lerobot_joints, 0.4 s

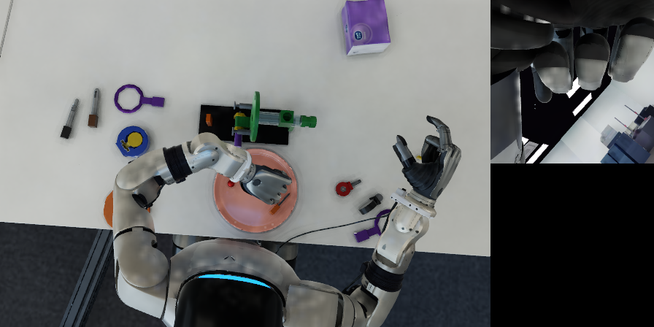R joints 12 -40 -26 -24 4 14 -4, 302 -277 269, 80 57 -20, -57 62 -53, 45, tips -16 -68 126, -15 -127 125, -1 -82 78, 13 -84 74, 29 -88 66. L joints -49 28 -59 2 77 -53 0, 197 -52 44, 3 -1 -100, -51 -86 -1, 42, tips 18 62 135, 17 117 134, 20 80 83, 32 82 74, 44 86 63. Camera 132 -11 899, 12 2 -99, 13 -99 0
{"right_j1.pos": 11.8, "right_j2.pos": -39.5, "right_j3.pos": -26.2, "right_j4.pos": -24.5, "right_j5.pos": 3.5, "right_j6.pos": 14.4, "right_j7.pos": -3.9, "right_grip.pos": 52, "right_thumb_x.pos": -15.8, "right_thumb_y.pos": -68.1, "right_thumb_z.pos": 126.5, "right_index_x.pos": -15.3, "right_index_y.pos": -126.6, "right_index_z.pos": 125.0, "right_middle_x.pos": -1.3, "right_middle_y.pos": -82.3, "right_middle_z.pos": 77.8, "right_ring_x.pos": 13.1, "right_ring_y.pos": -84.4, "right_ring_z.pos": 73.5, "right_little_x.pos": 28.5, "right_little_y.pos": -88.4, "right_little_z.pos": 66.3, "left_j1.pos": -48.5, "left_j2.pos": 27.6, "left_j3.pos": -59.4, "left_j4.pos": 2.2, "left_j5.pos": 77.4, "left_j6.pos": -52.7, "left_j7.pos": 0.3, "left_grip.pos": 48, "left_thumb_x.pos": 18.4, "left_thumb_y.pos": 62.1, "left_thumb_z.pos": 135.2, "left_index_x.pos": 17.3, "left_index_y.pos": 117.2, "left_index_z.pos": 133.9, "left_middle_x.pos": 19.5, "left_middle_y.pos": 80.1, "left_middle_z.pos": 82.6, "left_ring_x.pos": 32.1, "left_ring_y.pos": 82.4, "left_ring_z.pos": 74.2, "left_little_x.pos": 44.3, "left_little_y.pos": 85.8, "left_little_z.pos": 63.2}

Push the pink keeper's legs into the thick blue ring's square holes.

{"right_j1.pos": 11.8, "right_j2.pos": -39.5, "right_j3.pos": -26.2, "right_j4.pos": -24.5, "right_j5.pos": 3.5, "right_j6.pos": 14.4, "right_j7.pos": -3.9, "right_grip.pos": 56, "right_thumb_x.pos": -15.5, "right_thumb_y.pos": -68.7, "right_thumb_z.pos": 126.4, "right_index_x.pos": -15.1, "right_index_y.pos": -125.9, "right_index_z.pos": 125.0, "right_middle_x.pos": -1.3, "right_middle_y.pos": -82.3, "right_middle_z.pos": 77.8, "right_ring_x.pos": 13.1, "right_ring_y.pos": -84.4, "right_ring_z.pos": 73.4, "right_little_x.pos": 28.5, "right_little_y.pos": -88.4, "right_little_z.pos": 66.3, "left_j1.pos": -47.8, "left_j2.pos": 26.9, "left_j3.pos": -61.2, "left_j4.pos": 4.2, "left_j5.pos": 81.8, "left_j6.pos": -51.2, "left_j7.pos": 4.5, "left_grip.pos": 53, "left_thumb_x.pos": 18.6, "left_thumb_y.pos": 62.9, "left_thumb_z.pos": 135.0, "left_index_x.pos": 17.5, "left_index_y.pos": 116.5, "left_index_z.pos": 133.8, "left_middle_x.pos": 19.5, "left_middle_y.pos": 80.1, "left_middle_z.pos": 82.5, "left_ring_x.pos": 32.1, "left_ring_y.pos": 82.4, "left_ring_z.pos": 74.2, "left_little_x.pos": 44.3, "left_little_y.pos": 85.8, "left_little_z.pos": 63.2}
